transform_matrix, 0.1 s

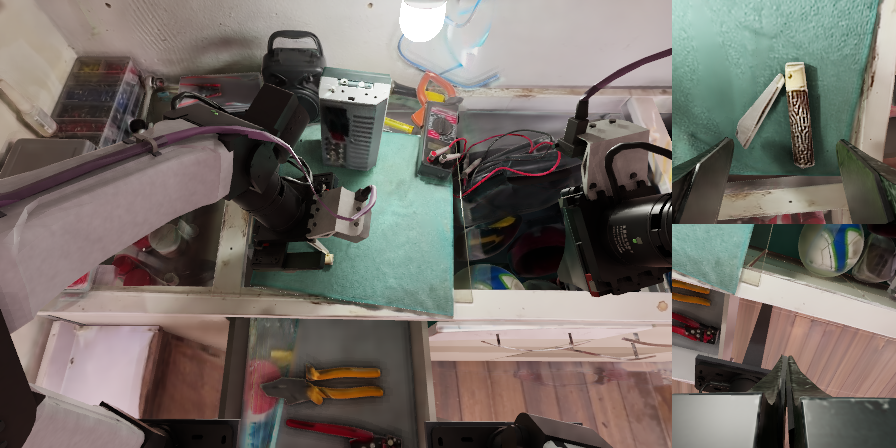R 201 -260 174, 33 9 -94, 27 -96 0, 0. L 283 56 46, -7 -41 -91, -99 14 1, 83. Camera 77 -7 568, 41 1 -91, 1 -100 0
right matrix: 0.907 0.266 0.327 0.201 0.249 -0.964 0.094 -0.260 0.340 -0.004 -0.940 0.174; gripper: 0.000
left matrix: -0.122 -0.990 -0.065 0.283 -0.900 0.138 -0.413 0.056 0.418 0.008 -0.908 0.046; gripper: 0.083

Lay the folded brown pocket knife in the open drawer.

right matrix: 0.907 0.263 0.330 0.202 0.245 -0.965 0.096 -0.260 0.343 -0.006 -0.939 0.173
left matrix: -0.119 -0.991 -0.063 0.283 -0.902 0.135 -0.411 0.056 0.416 0.008 -0.910 0.046; gripper: 0.084
